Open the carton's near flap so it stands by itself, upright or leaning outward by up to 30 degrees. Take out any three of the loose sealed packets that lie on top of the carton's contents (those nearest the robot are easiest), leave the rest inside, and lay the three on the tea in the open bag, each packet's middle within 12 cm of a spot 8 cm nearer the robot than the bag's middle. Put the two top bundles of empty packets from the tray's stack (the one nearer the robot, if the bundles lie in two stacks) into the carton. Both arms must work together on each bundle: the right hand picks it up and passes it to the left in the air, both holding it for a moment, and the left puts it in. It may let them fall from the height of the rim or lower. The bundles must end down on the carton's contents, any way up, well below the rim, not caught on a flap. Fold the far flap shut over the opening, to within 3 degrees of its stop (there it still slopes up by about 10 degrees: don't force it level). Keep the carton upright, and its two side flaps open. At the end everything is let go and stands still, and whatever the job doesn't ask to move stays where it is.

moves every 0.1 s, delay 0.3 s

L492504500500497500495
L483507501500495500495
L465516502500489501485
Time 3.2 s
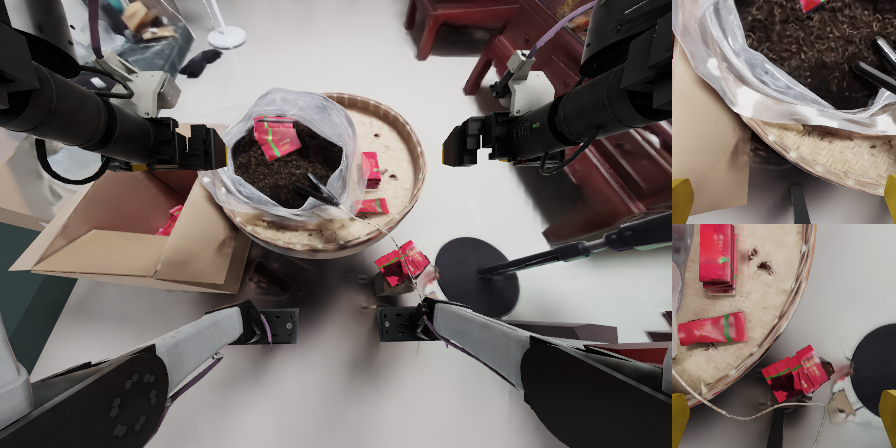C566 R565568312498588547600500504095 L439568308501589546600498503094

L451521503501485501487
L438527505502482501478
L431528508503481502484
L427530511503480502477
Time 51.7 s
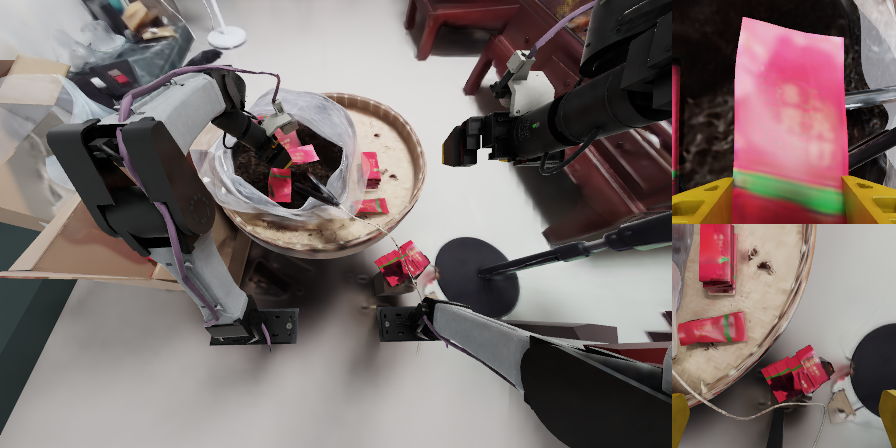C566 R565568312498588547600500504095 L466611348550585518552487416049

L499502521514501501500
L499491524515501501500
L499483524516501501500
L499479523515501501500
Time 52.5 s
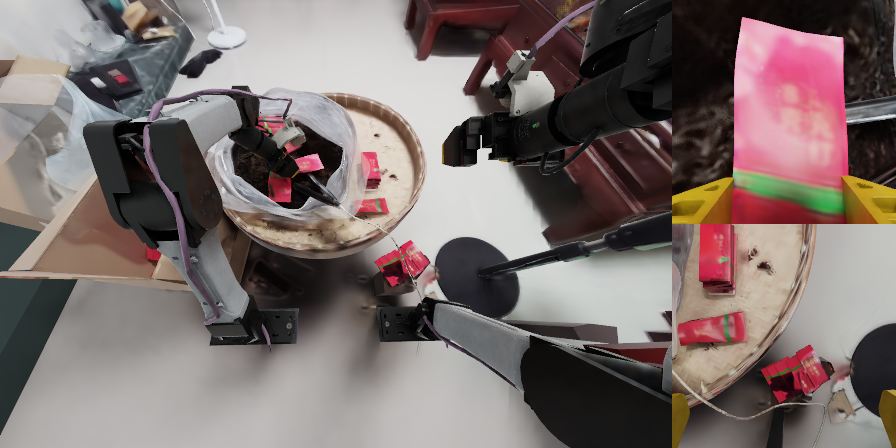C566 R565568312498588547600500504095 L469622350550585518551487415048

L499479517512501501500
L499480515511501501500
L499482513510501501500
L499485510507501501500
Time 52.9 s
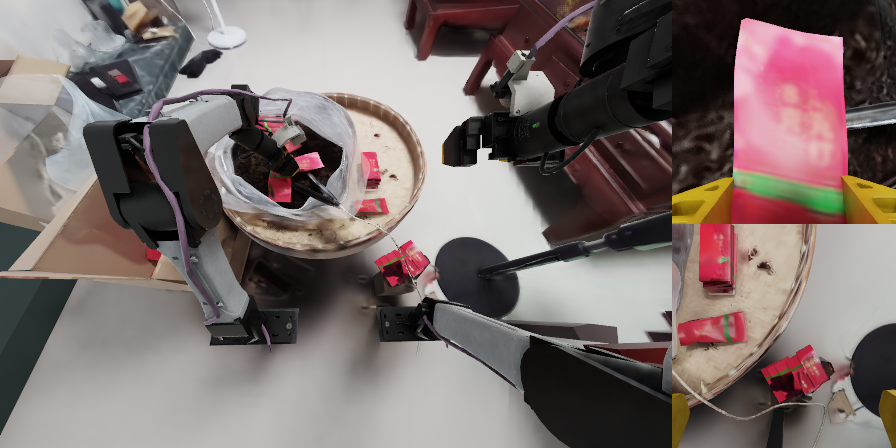C566 R565568312498588547600500504095 L469621351550584520551490415048

L500492502
L500500496
L500505493497500500500
L500506493496500500500
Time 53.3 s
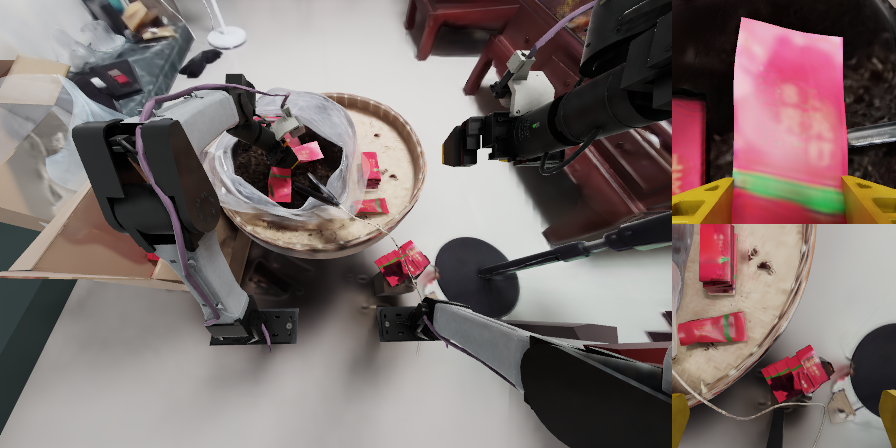C566 R565568312498588547600500504095 L469616356550581529551500414048

L500505493496500500500
L500505493496500500500
L500504495
L500504497
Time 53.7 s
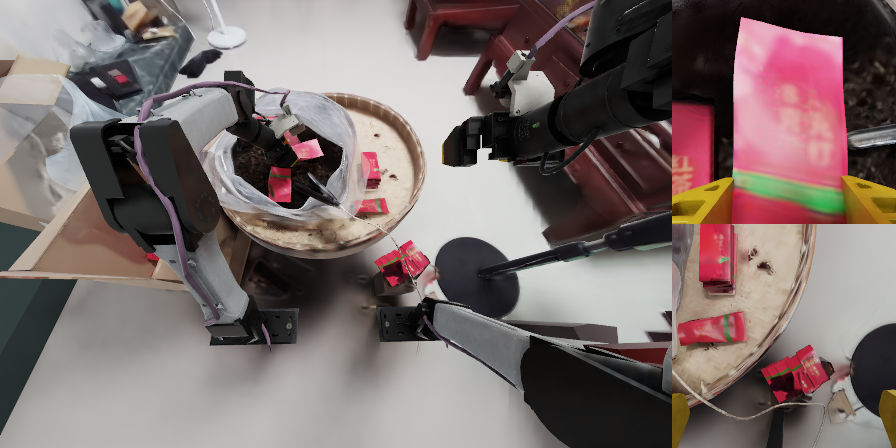C566 R565568312498588547600500504095 L468616356550581530550500414048

L500503498
L500503499
L500503499
L500503500
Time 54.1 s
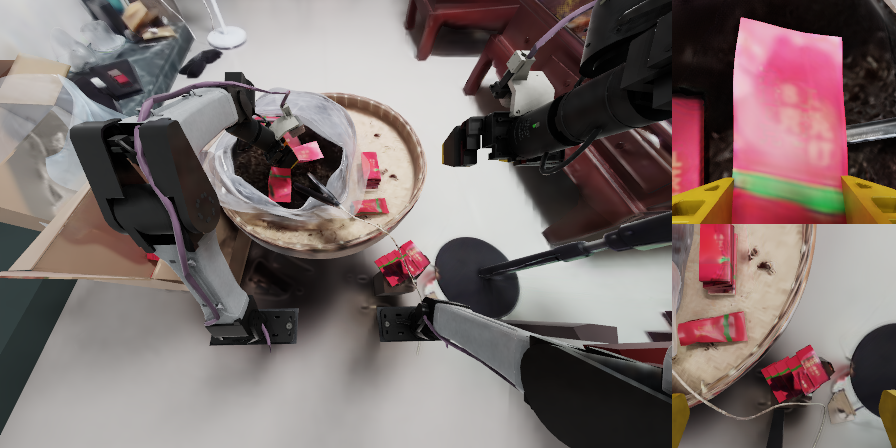C566 R565568312498588547600500504095 L468616355550582528550498414048

L501502500
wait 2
L500509500
L500514500
L500517501
L500512504
L500511506
L500512505
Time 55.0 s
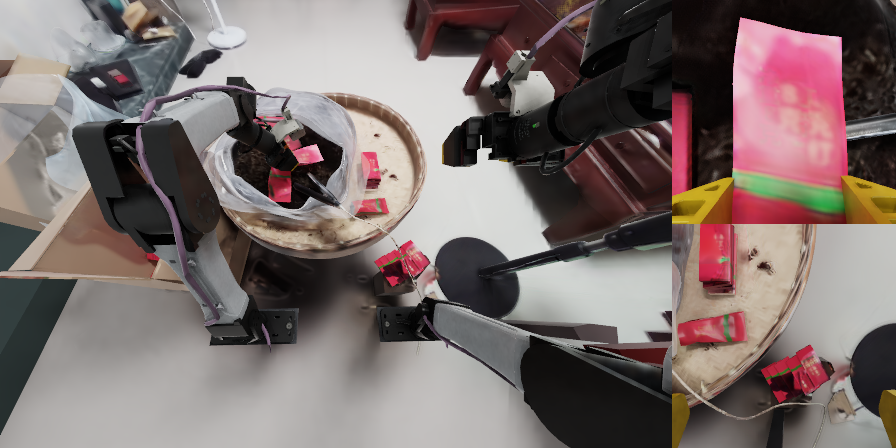C566 R565568312498588547600500504095 L468619354550583526550497414048

L500514504
L500515503
L500517503
L500517503
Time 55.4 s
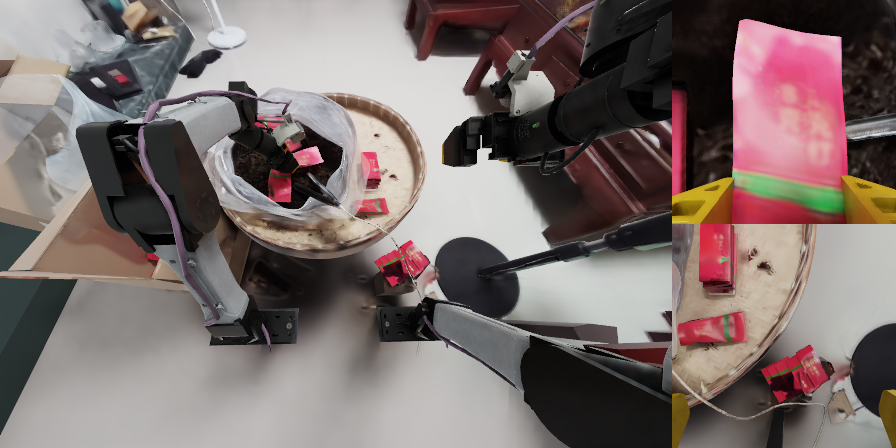C566 R565568312498588547600500504095 L468620354550582527550498414048

L500515503
L500513504
L500512504
L500512504
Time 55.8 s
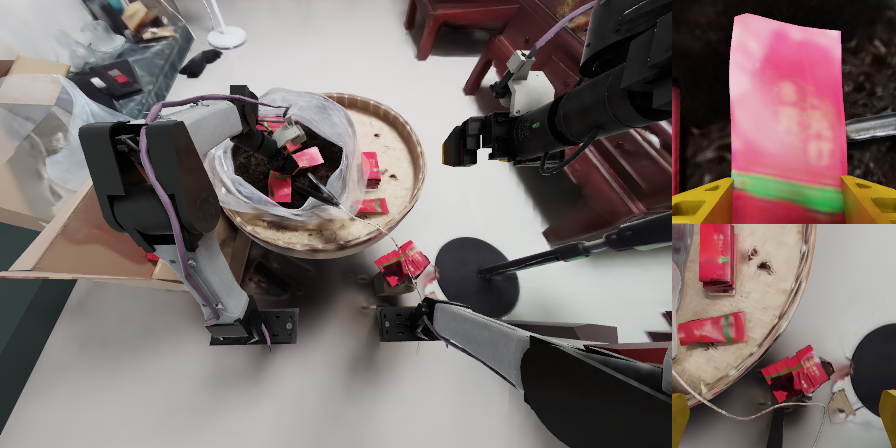C566 R565568312498588547600500504095 L468622354550582527550498414048

L500512504
L500511504
L500508504
L500503505
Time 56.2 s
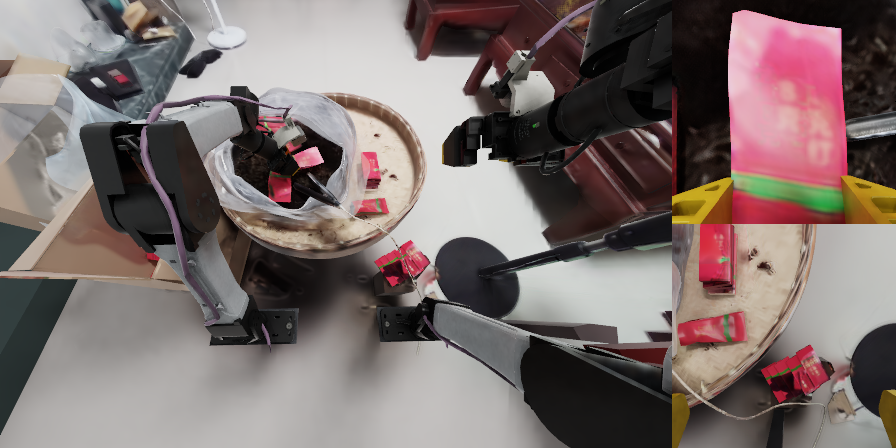C566 R565568312498588547600500504095 L468623354550582527550498414048

L499498505
L499496505503500500500
L500496505
L500496505
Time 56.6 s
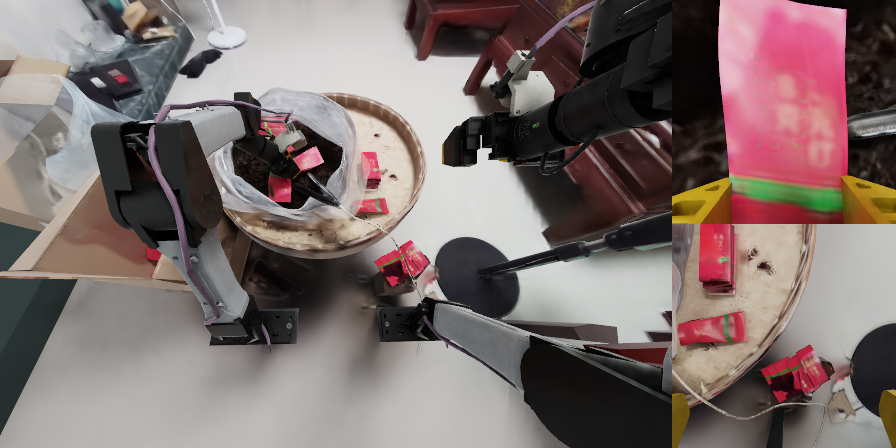C566 R565568312498588547600500504095 L468626354550583525550496414048

L500496505
L500496505
L500496504
L500496504
L500496504
L500496504502500500519
L500496504502500500519
L500497500500500500511
L501500492496500499500
L501501490495500499500
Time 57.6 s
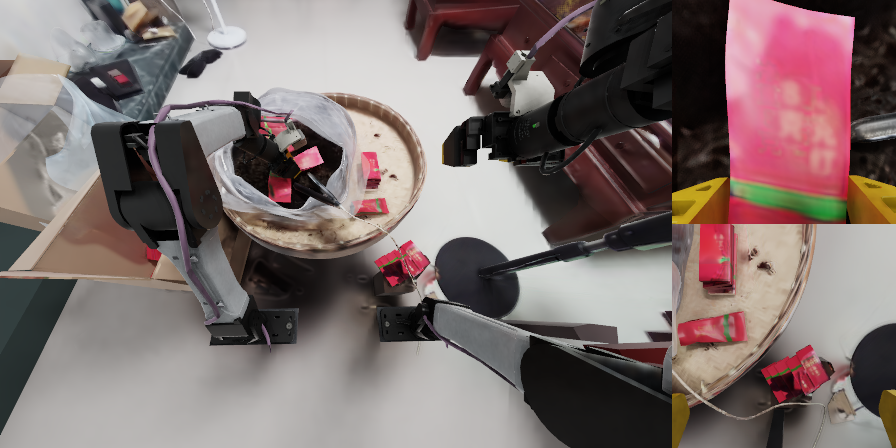C566 R565568312498588547600500504095 L468626356550582529550500413060

L501501490495500499500
L501501490495500499500
L501501492496500499500
L501490494
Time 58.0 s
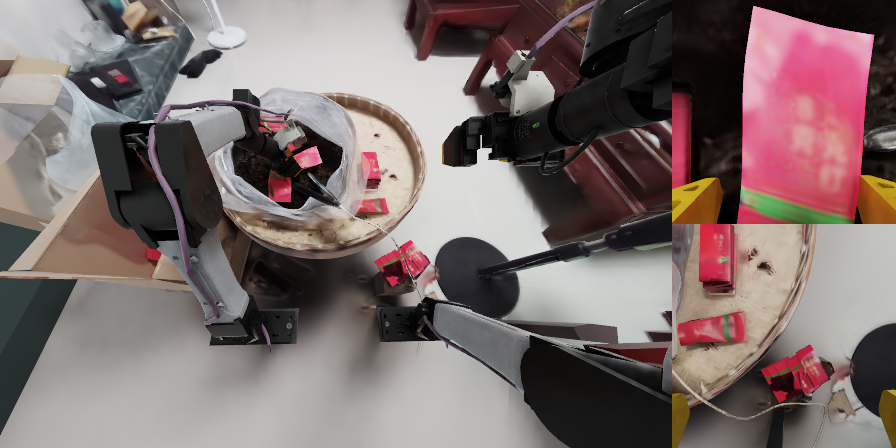C566 R565568312498588547600500504095 L468625357550581531550502413066

L500479496
L497461496
L495446496501499499500
L484445487500495498500
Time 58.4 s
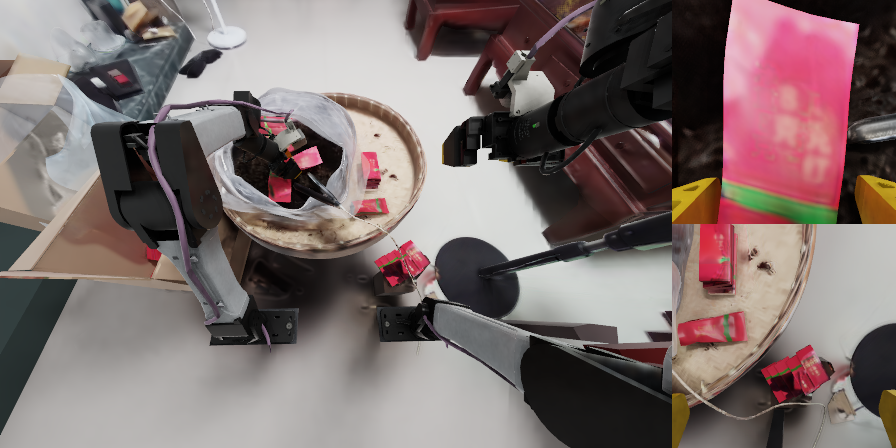C566 R565568312498588547600500504095 L468625355550582527550498413066

L472449478499490497500
L454465464496483495500
L443478456493478493500
L437488448491474491500
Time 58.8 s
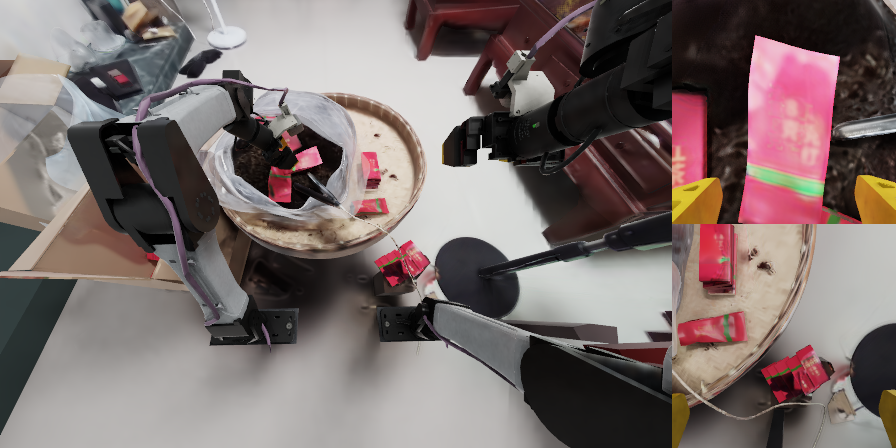C566 R565568312498588547600500504095 L466613354550582528552497415066

L436489449491473490500
L437488450492473489500
L439487451492473489500
L439492452492473489500
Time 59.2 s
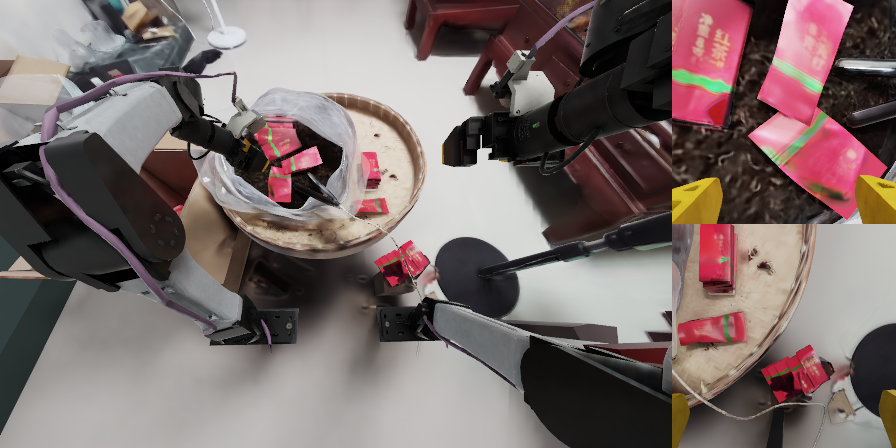C566 R565568312498588547600500504095 L446605342546582535571489431066

L439497452491472488500
L440505457491472488500
L440510461491471488500
L441518469491471487495
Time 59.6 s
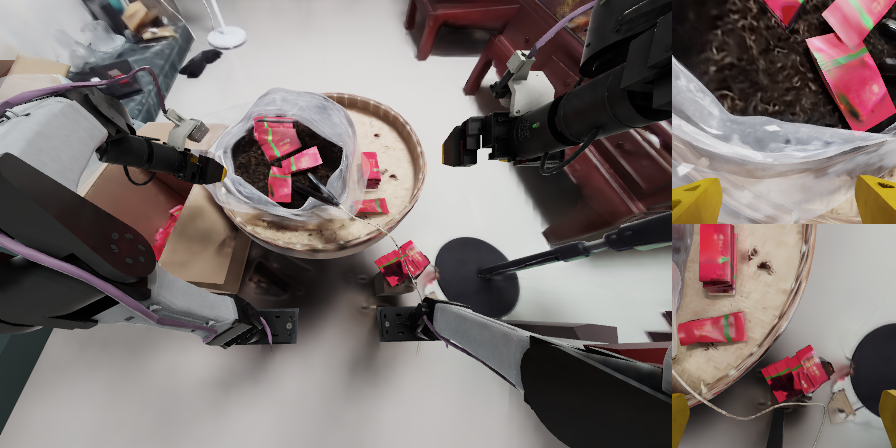C566 R565568312498588547600500504095 L422602329540581543588478459066

L439524476491471487495
L438527480491470488491
L437526481491469488494
L436526481491468490493
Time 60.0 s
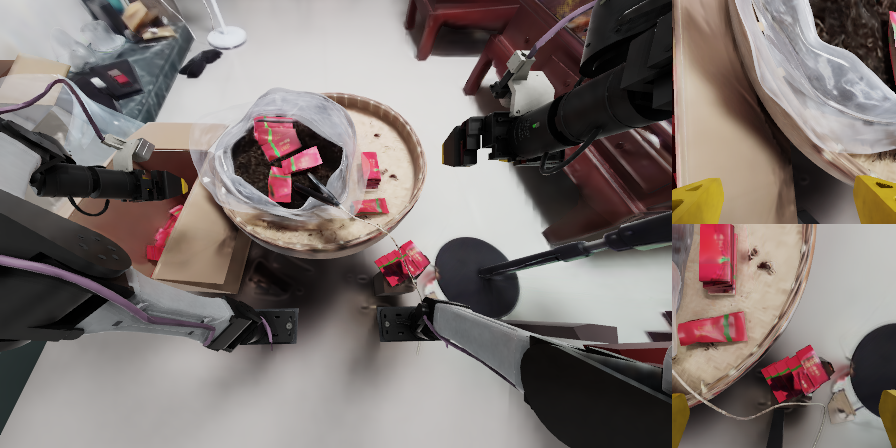C566 R565568312498588547600500504095 L400605317533581548594466492063

L433528480490468490495
L438535484490469491493
L443541488490470491495
L458553499491474492500
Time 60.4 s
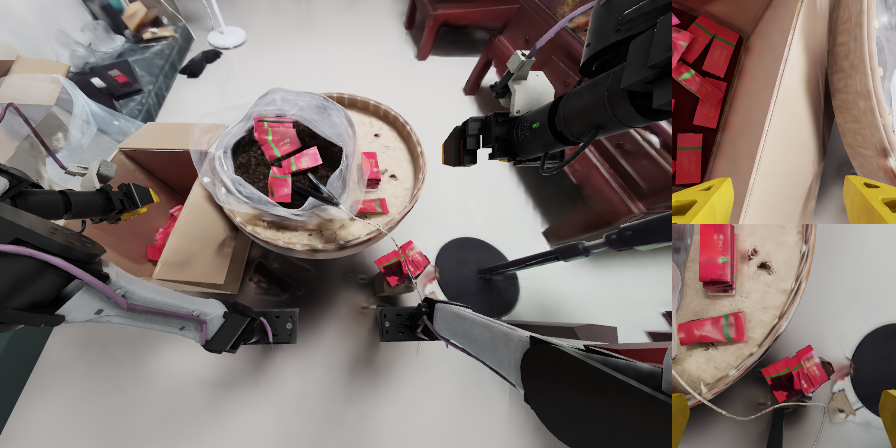C566 R565568312498588547600500504095 L380612312527582550586456526053

L467560508492477494500
L480570520493481496500
L488577528494484498500
L497582534495487498500
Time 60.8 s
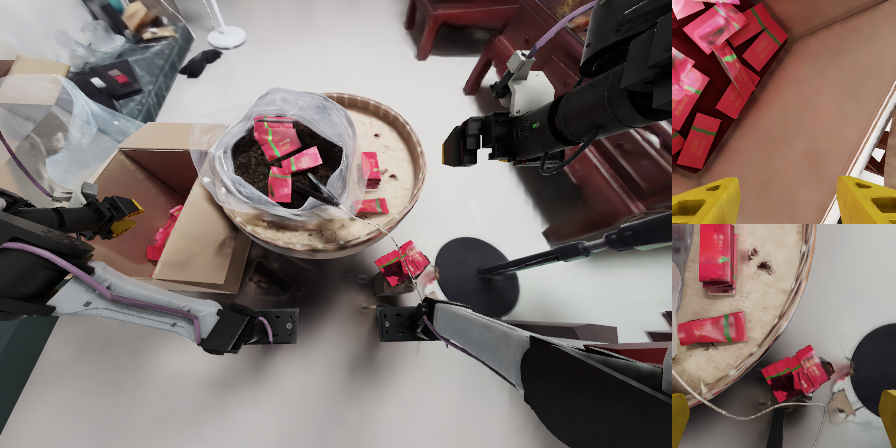C566 R565568312498588547600500504095 L364625310521584550569451553048

L499585536495488499500
L496583531496490501500
L494581527497491502500
L494573521498493503500
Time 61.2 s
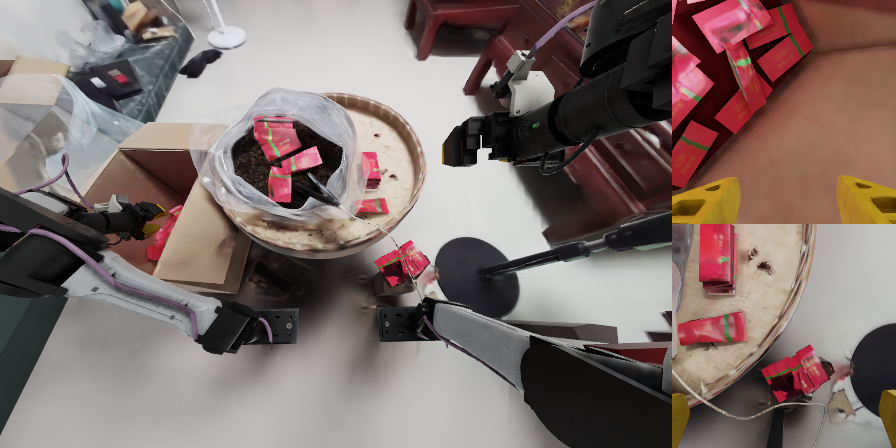C566 R565568312498588547600500504095 L362647319519586548558451565048

L491566519499495504500
L489551517501497505500
L488542515501498506500
L491532511501498505500
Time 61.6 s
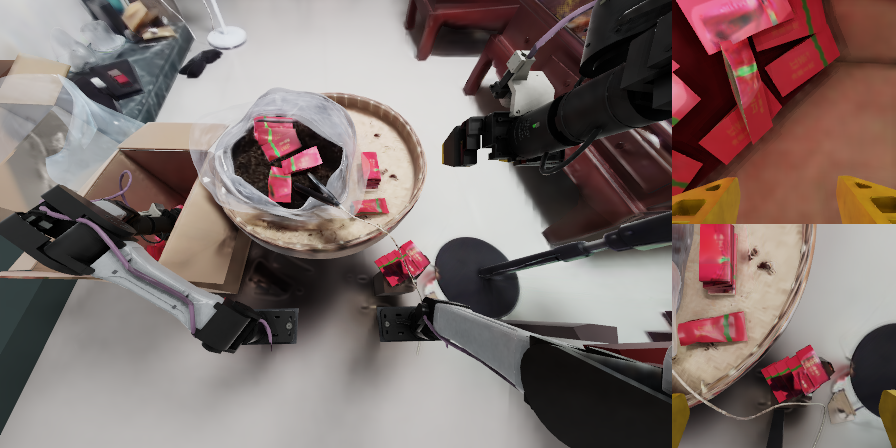C566 R565568312498588547600500504095 L365673327519587545551452571048

L494526508500499504500
L496518504499499503500
L497512502499500503500
L498509500499500503500
